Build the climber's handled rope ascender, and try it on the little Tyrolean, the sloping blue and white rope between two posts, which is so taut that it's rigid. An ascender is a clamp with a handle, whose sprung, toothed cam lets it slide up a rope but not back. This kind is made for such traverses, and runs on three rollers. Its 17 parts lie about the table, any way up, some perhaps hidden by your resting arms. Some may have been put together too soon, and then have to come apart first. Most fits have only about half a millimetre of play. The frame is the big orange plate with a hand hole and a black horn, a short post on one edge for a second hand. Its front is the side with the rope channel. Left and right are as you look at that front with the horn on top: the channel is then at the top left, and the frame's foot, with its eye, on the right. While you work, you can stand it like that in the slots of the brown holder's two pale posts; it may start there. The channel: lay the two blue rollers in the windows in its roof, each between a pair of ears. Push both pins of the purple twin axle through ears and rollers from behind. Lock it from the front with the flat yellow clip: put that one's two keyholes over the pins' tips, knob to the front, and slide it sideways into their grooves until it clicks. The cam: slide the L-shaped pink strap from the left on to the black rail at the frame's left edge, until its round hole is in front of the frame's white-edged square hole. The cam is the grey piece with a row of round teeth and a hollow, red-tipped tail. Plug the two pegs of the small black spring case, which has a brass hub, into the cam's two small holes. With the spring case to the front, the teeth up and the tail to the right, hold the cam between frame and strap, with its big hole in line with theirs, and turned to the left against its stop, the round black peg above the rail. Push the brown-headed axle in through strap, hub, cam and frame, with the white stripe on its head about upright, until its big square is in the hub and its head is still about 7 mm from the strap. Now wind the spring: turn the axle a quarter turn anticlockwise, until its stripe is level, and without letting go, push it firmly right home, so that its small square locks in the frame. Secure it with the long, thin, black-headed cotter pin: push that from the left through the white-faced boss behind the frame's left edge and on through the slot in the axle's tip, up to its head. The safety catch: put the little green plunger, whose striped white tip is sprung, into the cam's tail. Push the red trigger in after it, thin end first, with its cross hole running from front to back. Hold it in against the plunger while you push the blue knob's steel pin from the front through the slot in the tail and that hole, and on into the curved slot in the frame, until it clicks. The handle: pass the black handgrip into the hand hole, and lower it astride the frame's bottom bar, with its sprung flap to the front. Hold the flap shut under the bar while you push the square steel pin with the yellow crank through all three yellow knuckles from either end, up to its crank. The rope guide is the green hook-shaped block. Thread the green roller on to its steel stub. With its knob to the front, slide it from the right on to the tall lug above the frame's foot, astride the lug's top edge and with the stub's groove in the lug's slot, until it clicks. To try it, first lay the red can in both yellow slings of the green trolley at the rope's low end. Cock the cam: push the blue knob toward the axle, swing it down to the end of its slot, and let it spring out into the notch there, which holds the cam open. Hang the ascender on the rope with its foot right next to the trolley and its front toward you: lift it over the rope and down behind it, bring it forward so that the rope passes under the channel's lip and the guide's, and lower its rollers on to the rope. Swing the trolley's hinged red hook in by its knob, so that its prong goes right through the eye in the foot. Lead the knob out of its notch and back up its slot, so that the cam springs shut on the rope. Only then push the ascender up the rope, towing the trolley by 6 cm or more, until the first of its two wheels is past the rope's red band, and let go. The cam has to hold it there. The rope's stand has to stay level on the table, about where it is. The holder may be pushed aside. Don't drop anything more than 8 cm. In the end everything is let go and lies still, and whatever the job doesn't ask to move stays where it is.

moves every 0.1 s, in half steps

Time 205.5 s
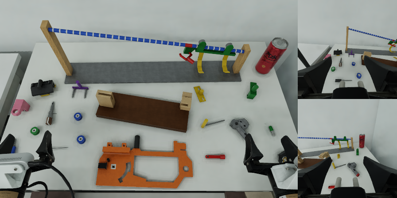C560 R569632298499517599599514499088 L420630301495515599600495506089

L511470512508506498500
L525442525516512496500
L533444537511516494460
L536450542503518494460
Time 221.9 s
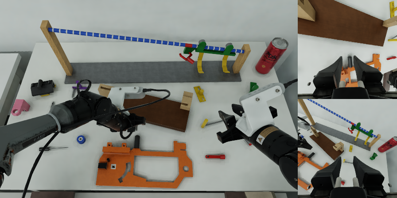C560 R547627314474560576591489540031 L482664320526596515596476489029

R498486501 L504504444455498522500
R500492500 L498504445458498522500
R500496500 L493502445459498522500
L498502458469498519500
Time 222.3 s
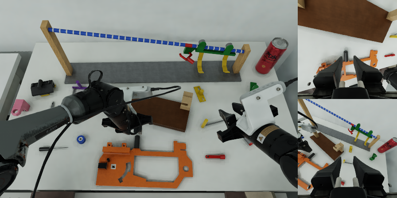C560 R547627315474560576591489540031 L485662316520598501598480494029

L499502469476498515500
L499504476481498512500
L492506477483500511500
L486514469481500512500
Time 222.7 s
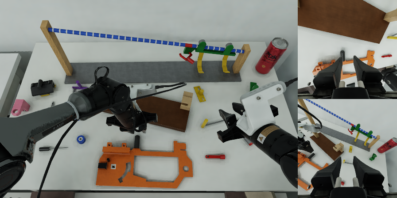C560 R547626315474560576591489540031 L488661316520598500598480496029

L481520465481502515500
L478524462479502516500
L477526460479502516500
L476522463481502515500
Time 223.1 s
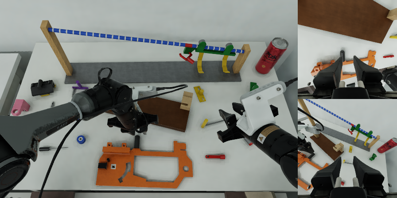C560 R547626315474560576591489540031 L488663316518598498598482496029

L477518465482502514500
L475516466482502514500
L475514466482502514500
L475514466481502512500
L475514466481500512500
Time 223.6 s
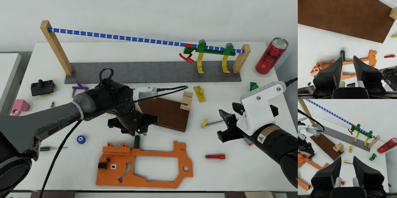C560 R547626314474560576591489540031 L488664315517598497598483496029

L477512469483500511500
L482508475487500509500
L487504484492500506500
L493502490
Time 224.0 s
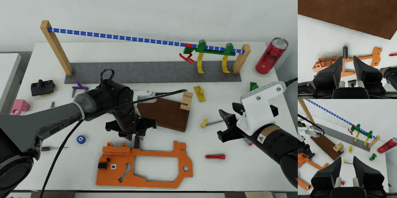C560 R547626314474560576591489540031 L486665312514599492599486497029

L495500496
hold
hold
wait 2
L503512505497500499500
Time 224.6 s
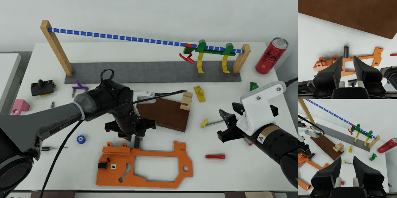C560 R547626315474560576591489540031 L485665311512599491599487497029

L505526509494500497500
L503534510492502498500
L505532509492502498500
L507524510
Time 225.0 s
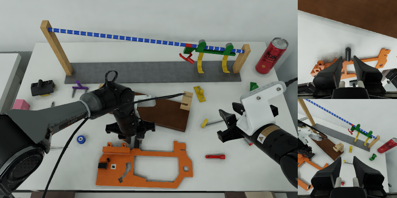C560 R547626315474559576591489540031 L484671311511598485599489497029

L509518509498500496500
L509514509497500495500
L507510510
L507510510
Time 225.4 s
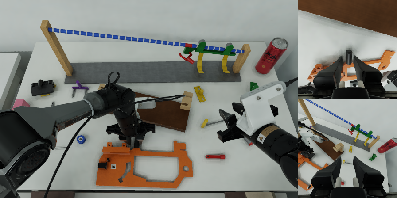C560 R547626315474559576591489540031 L484674311510598483599489496029

L509508509498498496500
L509508509
L506508508
L506502508
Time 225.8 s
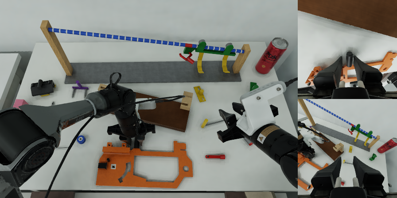C560 R547626315474559576591489540031 L485676311510598482599489497029

L506500508
L506498508
L506498508
L506498508
L506498508
L506498506
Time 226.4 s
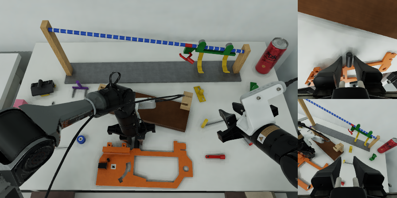C560 R547626315474559576591489540031 L485676311511598482599488497029

L505500504
hold
hold
hold
hold
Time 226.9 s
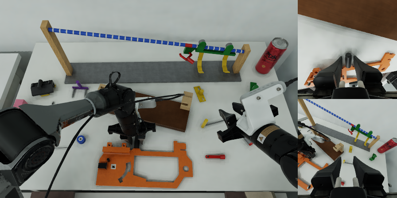C560 R547626315474559576591489540031 L485676312512598482599487497029

L500500500498502501471
L500500500498502501471
L499498498498500501483
L499498498500500500483
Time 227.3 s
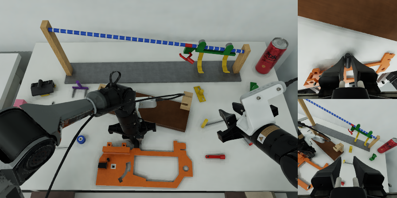C560 R547626315474559576591489540031 L485676312512598482599487497018

L499498498498500501483
hold
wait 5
L501492506514502493490
L504486516529504487490
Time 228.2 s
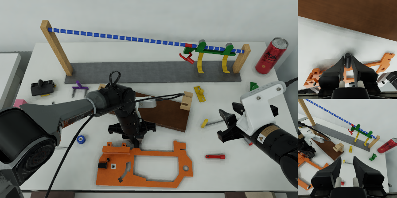C560 R547626315474559576591489540031 L485676312512598482599487497018

L504470520538508482490
L504458525543514482490
L508452528544520481490
L509448529547524482490
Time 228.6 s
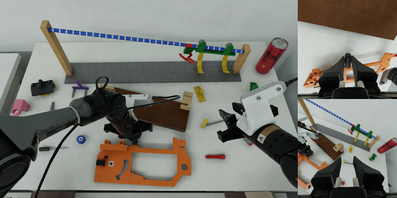C560 R547626315474559576591489540031 L485669314521598500597479489018

L509446525545524483490
L509446520544524486490
L509448518539522488490
L510450515533520489490
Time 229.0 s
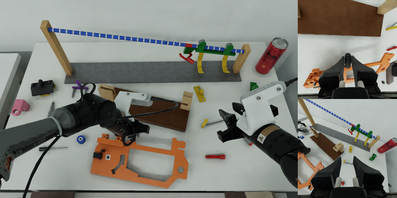C560 R547626315474559576591489540031 L484662315527595513594477474018

L510464515523514492490
L510478515517508493490
L511486517513504495490
L511488517512502493490
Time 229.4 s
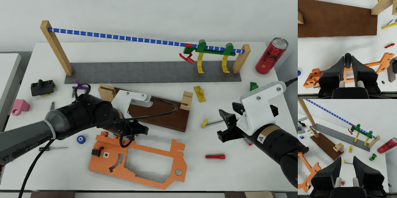C560 R547626315474559576591489540031 L484660315529595515592477469018

L511488517512500493490
L511488517512500493490
L510490515511500494490
L508492511507500496490
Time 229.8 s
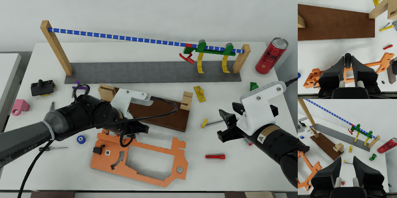C560 R547626315474559576591489540031 L485659316531593519592476468018

L506496506
L504498503
hold
hold
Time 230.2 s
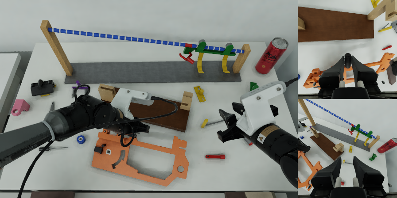C560 R547626315474559576591489540031 L486658316531593520591476467018

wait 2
L504482520523506492490
L510466540546510485490
L508438545563518482490
L505420543572522482490
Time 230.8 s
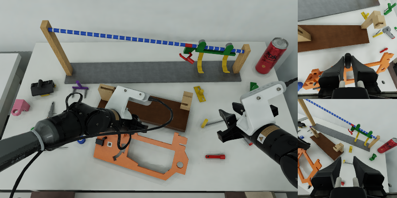C560 R546626315474559576591489540031 L486653320540584537587478457018

L501398540575520483490
L499384537572516482490
L499368537567506478490
L499358541568502475490
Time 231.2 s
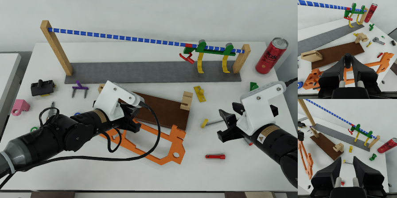C560 R546626315474559576591489540031 L486636324551562560581489443018

L497356545563494474490
L494356548560490473490
L489364551558486474490
L484366556556482473490
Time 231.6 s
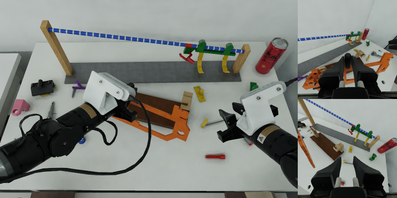C560 R546626315474559576591489540031 L485617329555537575582494443018

L483398559547480477490
L486426559541478483490
L491458557530480489490
L496484556522482495490
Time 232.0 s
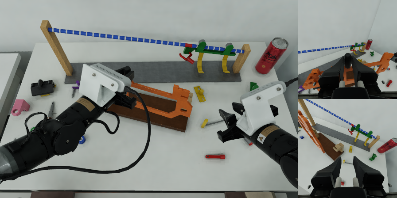C560 R546626315474559576591489540031 L484611336550522583586496449018

L497490549519484497490
L497486545519486497490
L496478540520486496490
L497476538522488495490
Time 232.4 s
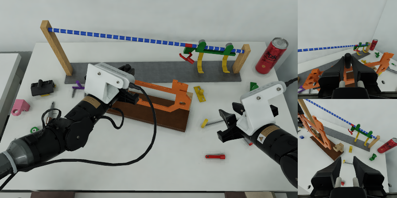C560 R546626315474559576591489540031 L483614340545522587589497454018

L500484534517490498490
L504494529513492500490
L504488525513494500490
L503476519515496499490
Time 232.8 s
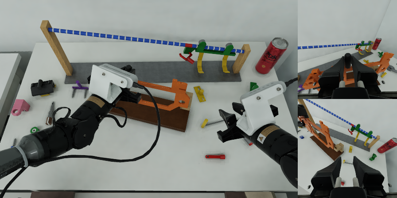C560 R546626315474559576591489540031 L483619343542523588590498457018

L501466515516498496490
L501462515516498496490
L501462515516498496490
L501462515517498498490
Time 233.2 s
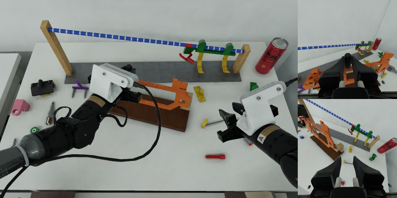C560 R546626315474559576591489540031 L484618343543522588590499457018

L500468513514498497490
L498478510511498499490
L498488505506498499490
L499496503
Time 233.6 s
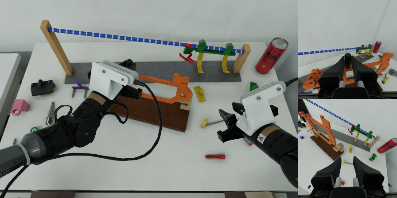C560 R546626315474559576591489540031 L484614344542516589590500457018

hold
hold
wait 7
L496500502504500498490
L495502503508500498490
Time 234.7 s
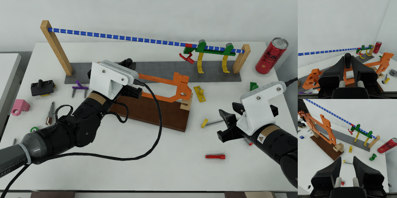C560 R546626315474559576591489540031 L484614345542515590591500458018

L496506502505502497490
L497512499
L501518497
L501520497
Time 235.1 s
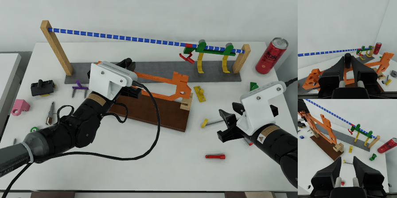C560 R546626315474559576591489540031 L483615345543512590590500457018

L501516497
L500512496
L498506496
L498506496
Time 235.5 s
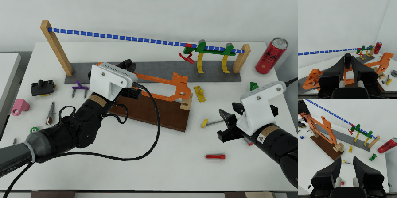C560 R546626315474559576591489540031 L483616345542512590590501457018

L498506496
L500506496
L499504498
L499502498
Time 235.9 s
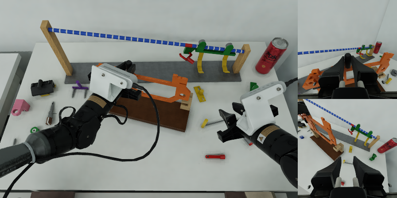C560 R546626315474559576591489540031 L483616345543513589590500457018

hold
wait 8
L502500499
L504502498502502499490
L502506499
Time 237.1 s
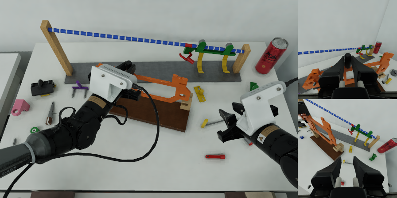C560 R546626315474559576591489540031 L483616345543512589590500457018

L502508499
L502512499
L500516500
L501520502
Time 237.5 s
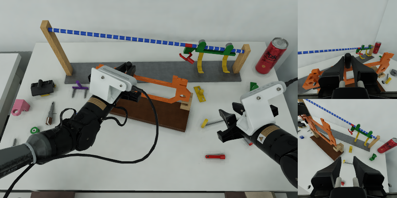C560 R546626315474559576591489540031 L483617345544511589590500456018

L501522502
L501524502496500502490
L501520502
L502520504
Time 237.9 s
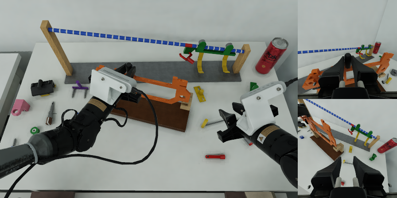C560 R546626315474559576591489540031 L483618344544511589590500456018

L502520504
L502520504
L500520504
L499520503
L501518502
L499516503
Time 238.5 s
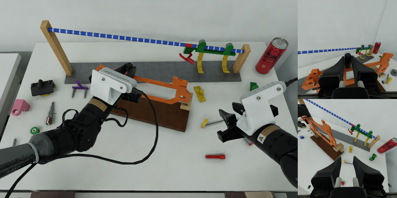C560 R546626315474559576591489540031 L484618345544510589590501456018

L499516503
L498516501
L497514499
hold
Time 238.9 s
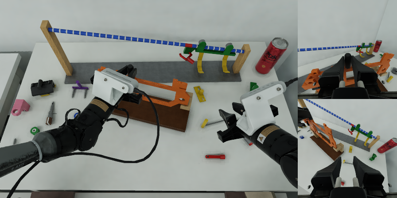C560 R546626315474559576591489540031 L484621345544513589590501456018

L498494496
L498494496
L498494496
L498494496
L499496498
L499496498
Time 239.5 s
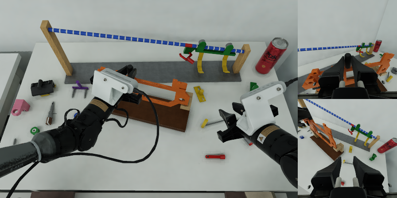C560 R546626315474559576591489540031 L484621345544513589590501456018

L499496498
hold
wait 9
L502498499502498499490
L502500499
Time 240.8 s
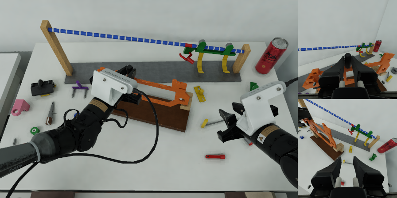C560 R546626315474559576591489540031 L483621345543513589590500456018

L500502500
L499506503
L499506503
L499508503504498498490
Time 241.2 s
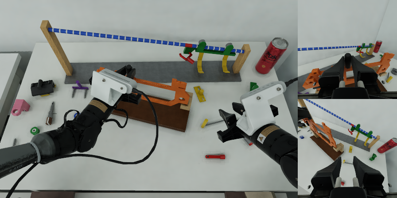C560 R546626315474559576591489540031 L483620345543513589590500457018

L499510503
L499514503
L501514502
L502518504
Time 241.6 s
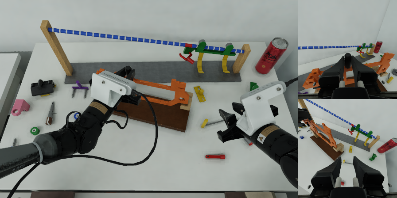C560 R546626315474559576591489540031 L483621345542511590591499458018

L502522504499500503490
L504526503
L505526504
L504520503
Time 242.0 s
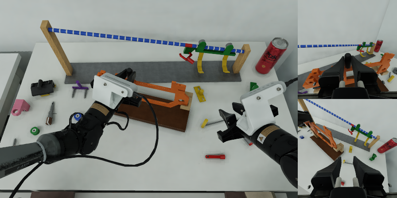C560 R546626315474559576591489540031 L483624345542512590590500457018

L503512501
L503508501
L501508502
L501508502
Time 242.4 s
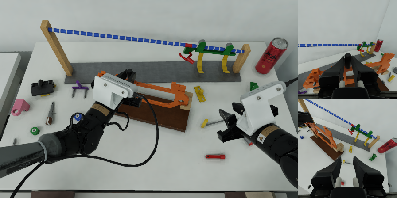C560 R546626315474559576591489540031 L483625345542512590590500457018

L501504502
hold
hold
hold
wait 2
